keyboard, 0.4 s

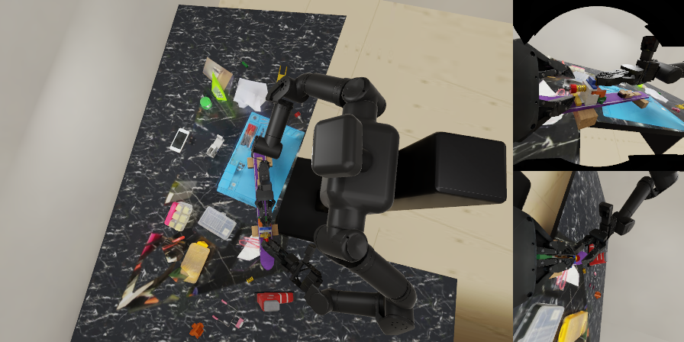R 38 1132 -18, 6 26 -96, -100 0 -7, 8. L 45 1164 -99, -72 36 60, 49 87 7, 47. Camera 1259, 0 98 19, 100 0 0

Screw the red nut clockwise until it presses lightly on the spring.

R> x8 L> r1 i1 l16
